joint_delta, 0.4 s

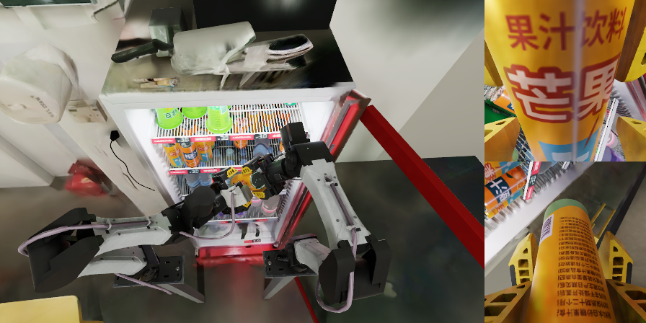R joints 7 63 57 -67 -42 62, 193 -93 200, 13 69 -71, -70 -44 -56, 55. L joints -61 70 20 34 -13 31, 209 -64 152, 66 -71 -27, -70 -44 -56, 79. Camera -151 -48 852, 53 -3 -84, -6 -100 0

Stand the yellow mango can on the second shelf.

R500500500500500500480 L501505503506501503499
